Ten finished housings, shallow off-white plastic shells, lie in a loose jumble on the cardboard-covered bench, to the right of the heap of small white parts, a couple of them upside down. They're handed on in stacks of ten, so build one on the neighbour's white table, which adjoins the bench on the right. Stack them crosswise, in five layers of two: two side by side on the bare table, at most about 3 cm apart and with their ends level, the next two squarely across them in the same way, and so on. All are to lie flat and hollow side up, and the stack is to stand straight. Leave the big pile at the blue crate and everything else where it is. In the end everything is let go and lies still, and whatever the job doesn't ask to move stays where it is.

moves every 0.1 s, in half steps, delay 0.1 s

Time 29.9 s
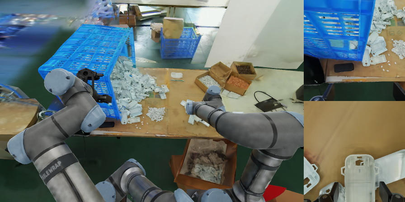C551 R600743406500600501550501413064 L440643364502588547600500496088

hold
R499498502500500500460
R499498502500500500460
R500498500500500500460
R500496500500500500460
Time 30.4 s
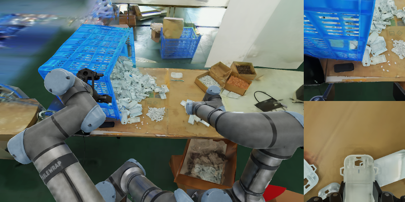C551 R600743406500600501550500413044 L440643364502588547600500496088

hold
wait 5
R502472501
R504448502
R552428497500508500490
R601416490500514500490
